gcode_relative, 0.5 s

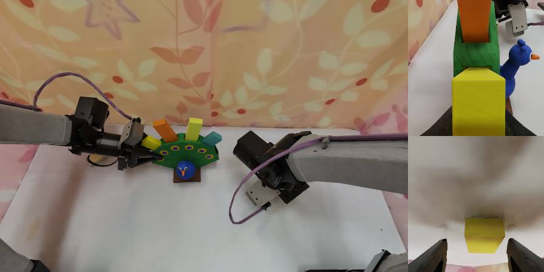R 241 -221 26, 24 -44 -86, 85 53 -3, 49. L 300 119 84, -2 -95 -33, -99 -2 10, 27. Camera 53 3 574, 52 -1 -86, -1 -100 0

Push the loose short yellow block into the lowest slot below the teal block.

T1 G91 G1 X-0.5 Y-0.3 Z-4.5 A0.1 B0.0 C0.0 S50.2
T2 G91 G1 X0.0 Y0.0 Z0.0 A0.0 B0.0 C0.0 S0.0
